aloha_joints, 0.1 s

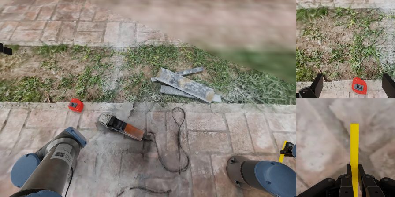R joints -120 -51 -155 -65 90 5, 93 -684 55, 0 -1 -100, -58 -81 0, 12. L joints -45 -54 -108 -85 70 40, 378 538 426, 49 0 -87, 0 -100 0, 87. Camera 72 11 744, 41 2 -91, 3 -100 -1
[-0.785, -0.943, -1.893, -1.492, 1.218, 0.704, 1.00, -2.098, -0.885, -2.697, -1.126, 1.571, 0.082, 0.13]

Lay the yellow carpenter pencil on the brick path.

[-0.785, -0.943, -1.893, -1.492, 1.218, 0.704, 1.00, -2.143, -0.985, -2.745, -0.981, 1.570, 0.027, 0.00]
